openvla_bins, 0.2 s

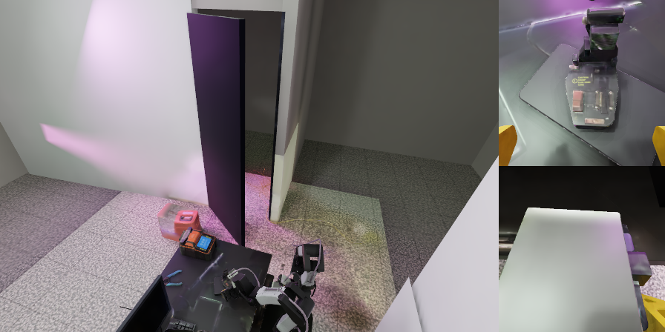R 182 737 1496, -76 36 54, 28 -57 77, 57. L -91 642 1344, -50 18 85, 76 -37 53, 94. Camera 1519, 0 -81 -58

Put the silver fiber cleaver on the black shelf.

127 128 128 129 128 129 47 129 128 128 128 128 128 255
